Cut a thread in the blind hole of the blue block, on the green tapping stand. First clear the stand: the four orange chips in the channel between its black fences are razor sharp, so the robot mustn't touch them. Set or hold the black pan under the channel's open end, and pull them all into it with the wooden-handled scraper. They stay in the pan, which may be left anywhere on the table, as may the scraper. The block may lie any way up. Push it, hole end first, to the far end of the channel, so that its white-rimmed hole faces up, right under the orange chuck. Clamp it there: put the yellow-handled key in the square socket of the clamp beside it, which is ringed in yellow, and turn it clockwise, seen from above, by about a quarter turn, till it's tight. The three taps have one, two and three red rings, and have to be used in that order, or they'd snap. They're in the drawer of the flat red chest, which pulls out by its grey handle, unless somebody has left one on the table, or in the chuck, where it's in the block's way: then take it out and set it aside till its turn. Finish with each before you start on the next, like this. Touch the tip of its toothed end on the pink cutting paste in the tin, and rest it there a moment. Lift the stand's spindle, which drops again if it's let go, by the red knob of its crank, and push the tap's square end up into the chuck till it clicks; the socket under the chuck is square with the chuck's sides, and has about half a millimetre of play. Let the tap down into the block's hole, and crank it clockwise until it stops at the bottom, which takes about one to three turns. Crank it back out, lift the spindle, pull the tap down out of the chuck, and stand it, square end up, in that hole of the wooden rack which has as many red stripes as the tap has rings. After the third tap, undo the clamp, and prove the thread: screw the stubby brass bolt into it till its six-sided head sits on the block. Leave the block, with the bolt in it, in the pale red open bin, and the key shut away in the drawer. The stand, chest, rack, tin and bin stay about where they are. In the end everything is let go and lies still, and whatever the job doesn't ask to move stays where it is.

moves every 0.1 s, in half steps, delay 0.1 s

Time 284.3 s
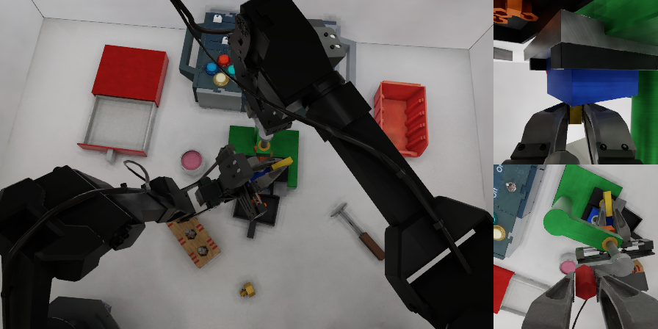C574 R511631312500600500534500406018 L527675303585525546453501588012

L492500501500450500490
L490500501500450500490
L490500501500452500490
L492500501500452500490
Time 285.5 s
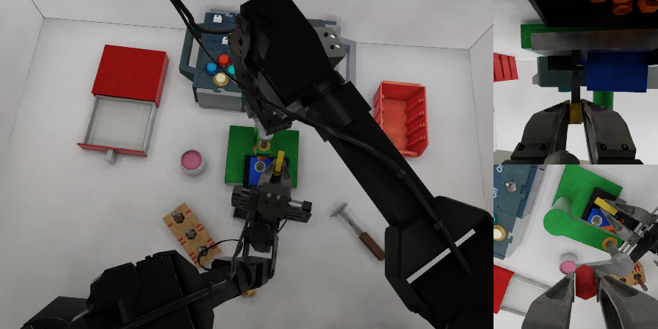C574 R511631312500600500534500406018 L525674304520525595402501520012

L496506496498470500490
L498506496500486500490
L500506496
L502506496
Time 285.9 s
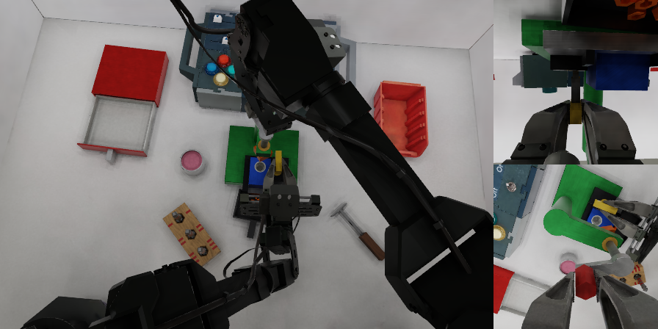C574 R511631312500600500534500406018 L525674304504526597400503503012

L502506496
L500508498
L500506498
L502506496
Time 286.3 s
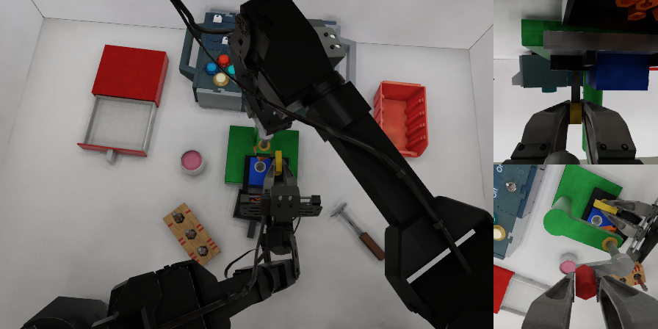C574 R511631312500600500534500406018 L525674304503525597400502503012

L500506496
L500506498
L502506498
L502504498
L498504498
L500504498
hold
L502504498
L500504498
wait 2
L498504498
L500504498
L500504498498500500540
L500504498498500500540
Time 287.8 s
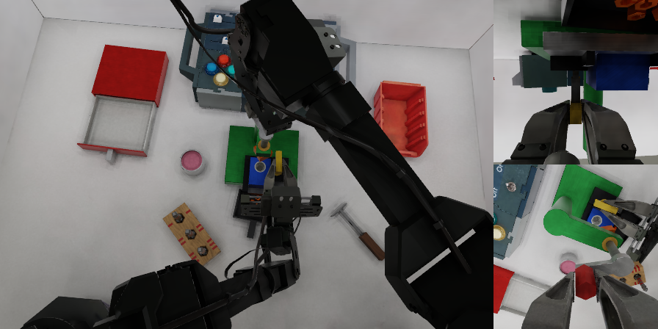C574 R511631312500600500534500406018 L525674304503525597400501503015

L500500500500500500540
L496494504502500500529
L497492506502500500515
L497492506502498500506
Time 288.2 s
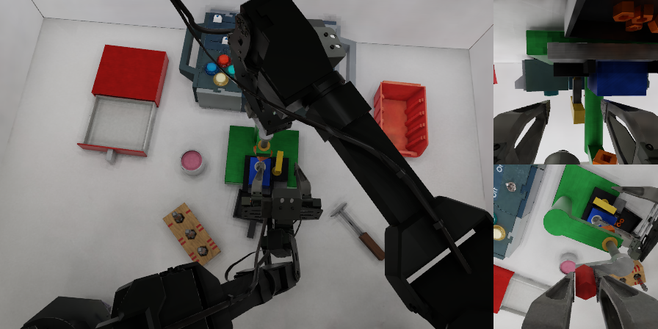C574 R511631312500600500534500406018 L525675303504526596400501504064

L497494506
L496496504
L498496504
L498496504
L500496504500516500500
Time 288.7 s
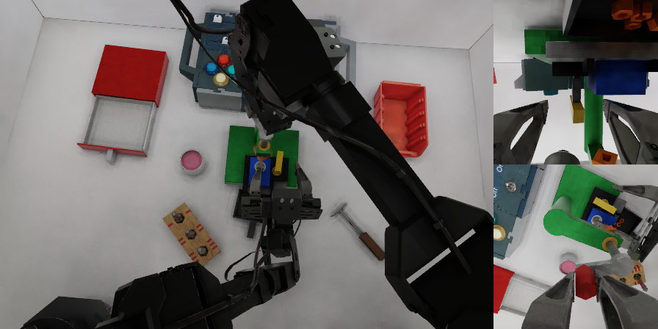C574 R511631312500600500534500406018 L525675303504526597400500504066

L502494504500532498500
L504492502500542496500
L504492502500546498500
L506494498500548500500
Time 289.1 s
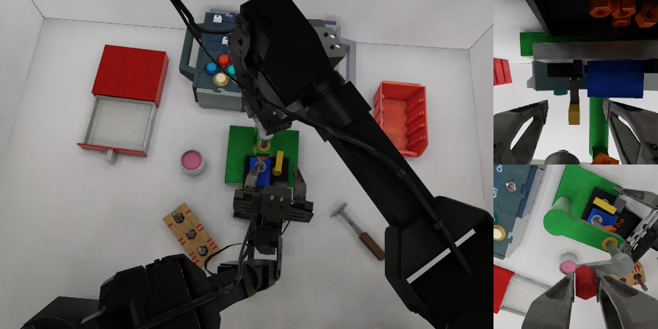C574 R511631312500600500534500406018 L525675304524526594403501525066

L508494497500548500500
L506494496500546498500
L506494496500546498500
L506496496500548500500
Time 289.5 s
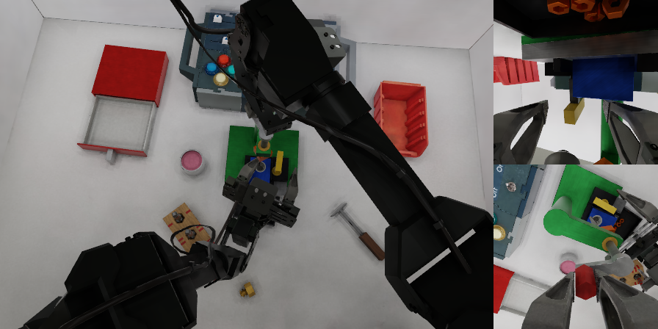C574 R511631312500600500534500406018 L525675304546526585412500547066

L505494494500548500500
L503494494500546498500
L503494494500546498500
L503494494500546498500
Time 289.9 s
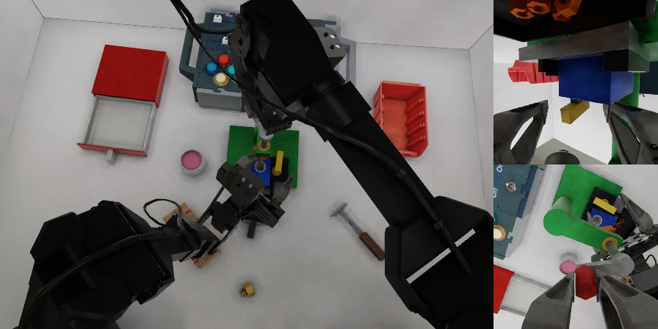C574 R511631312500600500534500406018 L526675303568526569429501570066

L503494492500548500500
L503494492500548500500
L506492496502548498500
L504490500502546498500
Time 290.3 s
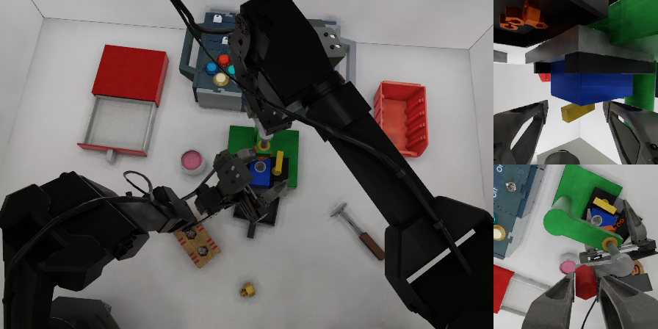C574 R511631312500600500534500406018 L525675302584526547451501587066

L504496498500546500500
L504500496500546500500
L504506496500546502500
L502508494500546502500
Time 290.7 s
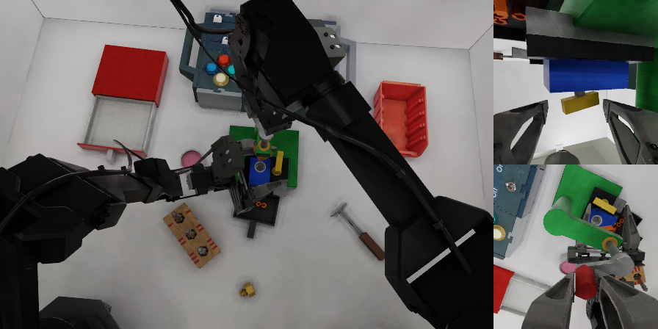C574 R511631312500600500534500406018 L526673302594525522477501597066

L502506496500546500500
L500506496500546500500
L498506498500546500500
L500504498500530500500
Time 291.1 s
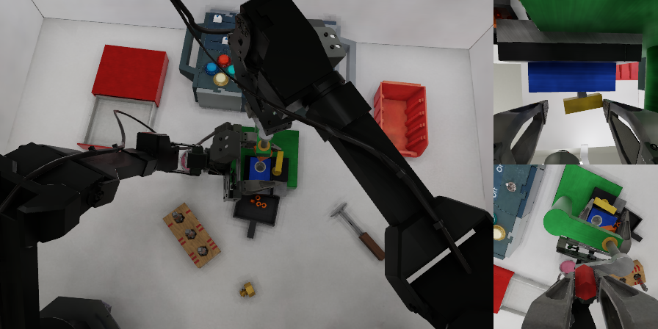C574 R511631312500600500534500406018 L526673301597525495505500600066

L500506502500514500500
L504504504
L504504504
L504502504
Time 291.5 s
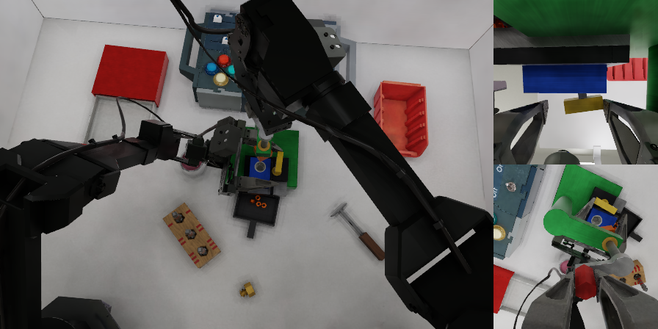C574 R511631312500600500534500406018 L525674301596526486515499599066

L504502504
L504502502
hold
hold
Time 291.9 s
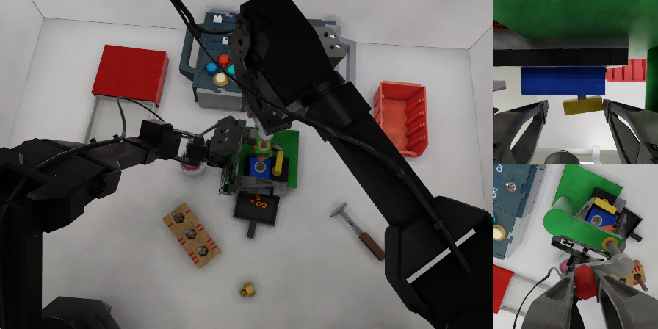C574 R511631312500600500534500406018 L525674301596525486515500599066

hold
hold
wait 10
L500500500500500502460
L500500500500500502460
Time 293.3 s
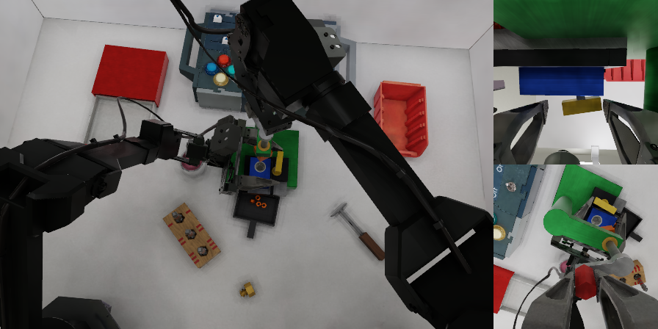C574 R511631312500600500534500406018 L526674301596525486514500599061

L498500500500500500460
L500498500500500500460
L498500500500500500460
L500498498500500500460
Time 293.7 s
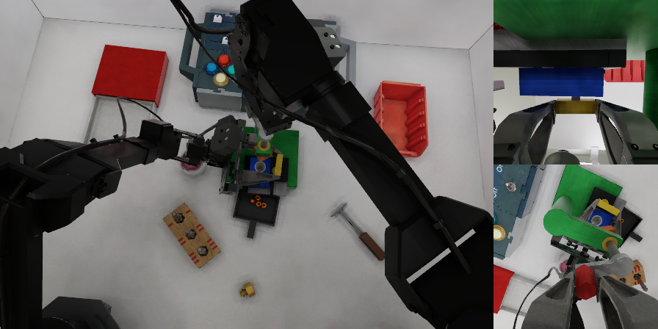C574 R511631312500600500534500406018 L526674301596526486514501599046

L500482500
L500468498
L498452500499500486490
L498448498498502472490
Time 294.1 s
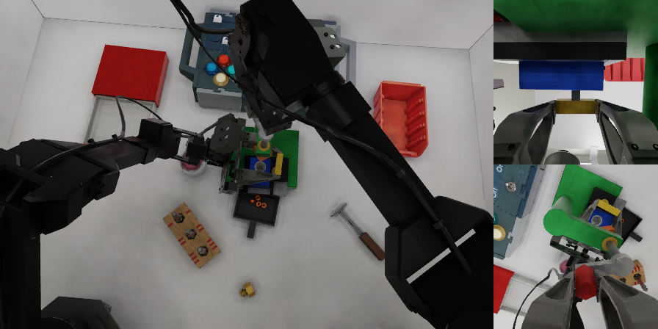C574 R511631312500600500534500406018 L526671301596524486514502599046

L496446498497500462490
L492452505497498458490
L473474510496496472490
L457488514497496486490
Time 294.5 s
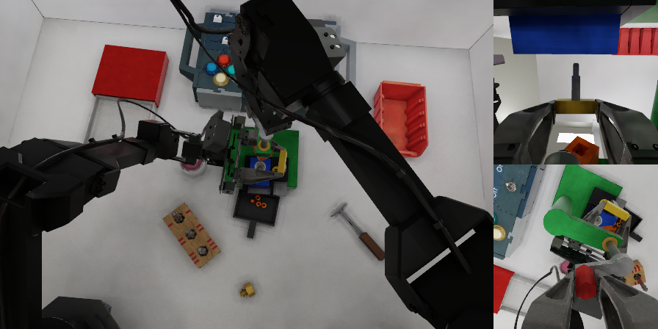C574 R511631312500600500534500406018 L526664300599505484516501599046

L433498518
L415504517
L407502516
L435500511
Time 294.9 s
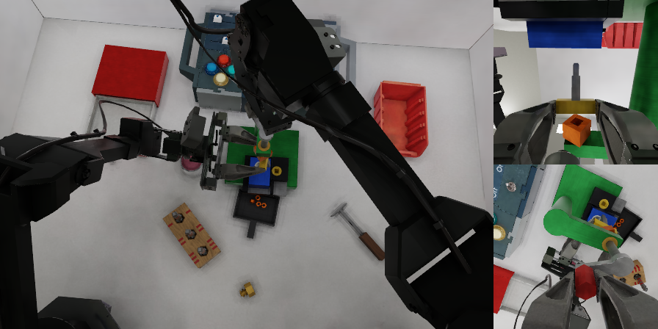C574 R511631312500600500534500406018 L515663303599502485515501599046

L445498511500490506490
L449496510501482512490
L449492514504472520490
L452490522506464524490
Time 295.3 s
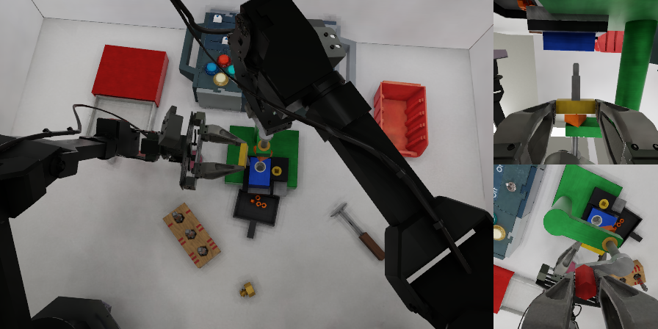C574 R511631312500600500534500406018 L506664304599506491509503600046

L460490521508462525490
L461492519508462527490
L457492520508464529490
L456492522508464529490
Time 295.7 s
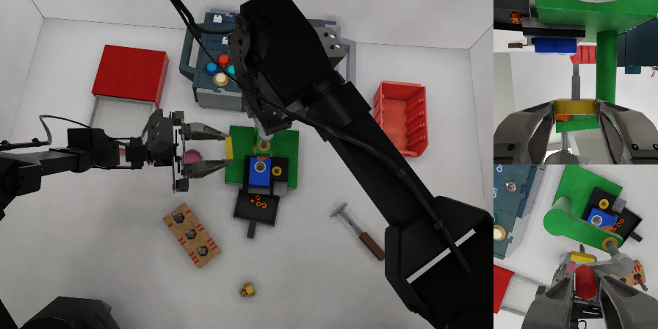C574 R511631312500600500534500406018 L500663307597522512488499599046

L454496522508464529490
L454496522509466531490
L452494522509466531490
L453496518509468533490
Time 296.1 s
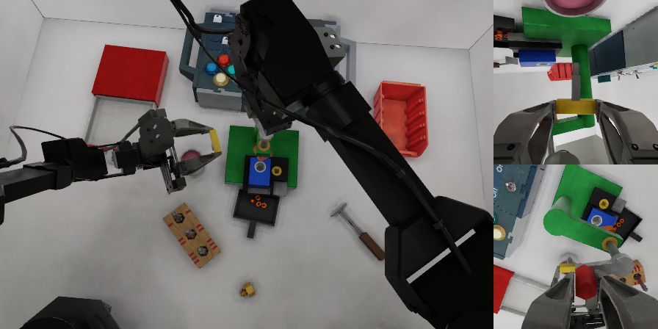C574 R511631312500600500534500406018 L492663311586538533469489594046

L453498518507468534490
L455498516507468534490
L451502518505468534490
L449502518503468532490
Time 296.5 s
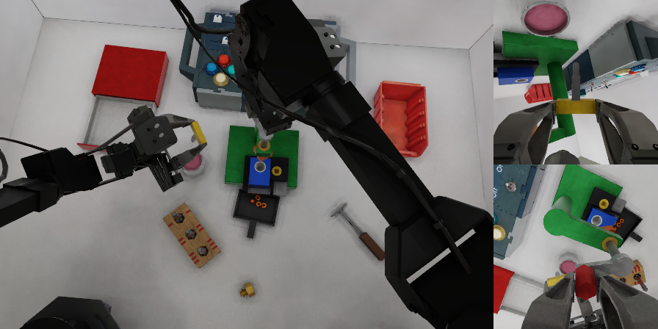C574 R511631312500600500534500406018 L484662315569552550455477586046

L449504518499468532490
L449506518497468532490
L447510518492468531490
L447512518490468529490
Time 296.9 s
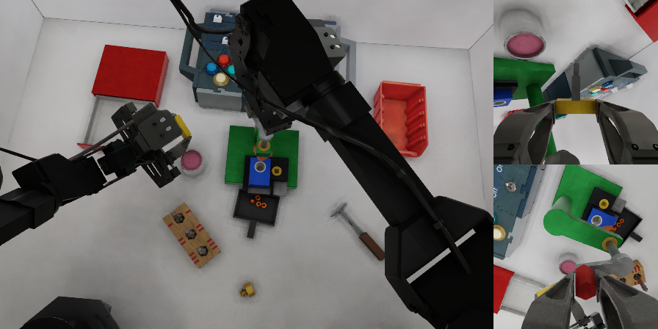C574 R511631312500600500534500406018 L475663318546564561445467577046

L446510525486468527490
L446508527482466524490
L454508526480468524490
L460512523478470524490
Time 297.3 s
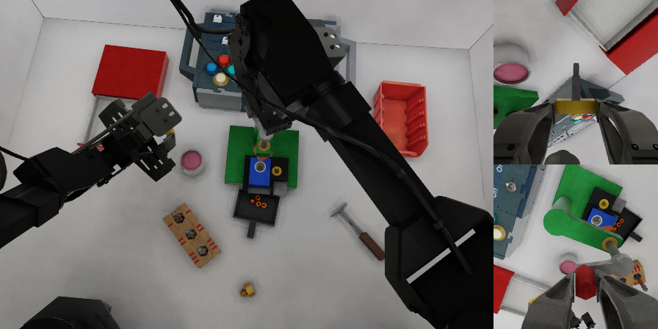C574 R511631312500600500534500406018 L466665322522576561437463568046

L464518521476472522490
L459526519472470520490
L457528518469470519490
L459526519469470517490
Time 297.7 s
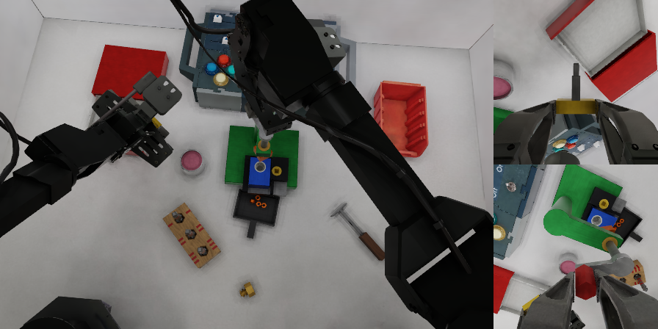C574 R511631312500600500534500406018 L458668325501586551430464562046

L459528517469470513490
L457528518469470511490
L453528520466468507490
L453524520466468505490
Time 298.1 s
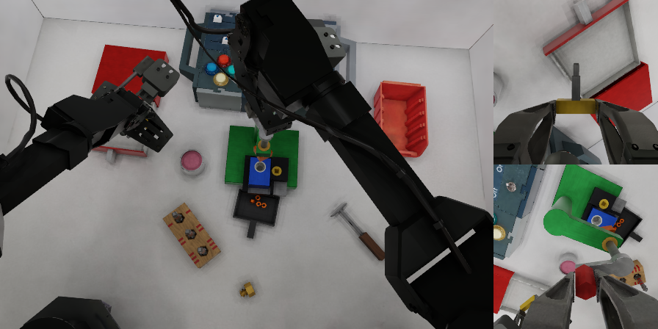C574 R511631312500600500534500406018 L453673327487594533422470555046

L453524518466468501490
L455524520466468499490
L455524518466468497490
L455522518465470495490
